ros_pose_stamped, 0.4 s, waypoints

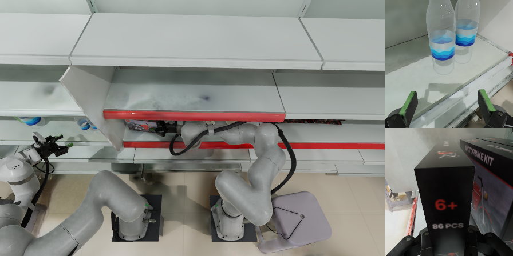R 460 193 57, 14 97 -20, 99 -15 -2, 33. L 341 669 82, 76 -52 -40, -56 -83 2, 86. Camera -179 -33 1054, 53 -2 -84, 0 -100 2
right_pose: {position: {x: 0.4597, y: 0.1931, z: 0.0567}, orientation: {x: -0.593, y: -0.499, z: -0.473, w: 0.418}}
right_gripper: {position: 0.0331}
left_pose: {position: {x: 0.3411, y: 0.6689, z: 0.0817}, orientation: {x: 0.803, y: -0.239, z: 0.521, w: 0.167}}
left_gripper: {position: 0.0856}

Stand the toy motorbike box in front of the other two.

right_pose: {position: {x: 0.4587, y: 0.1903, z: 0.0434}, orientation: {x: -0.587, y: -0.507, z: -0.477, w: 0.414}}
right_gripper: {position: 0.0001}
left_pose: {position: {x: 0.3410, y: 0.6688, z: 0.0817}, orientation: {x: 0.803, y: -0.239, z: 0.520, w: 0.166}}
left_gripper: {position: 0.0854}
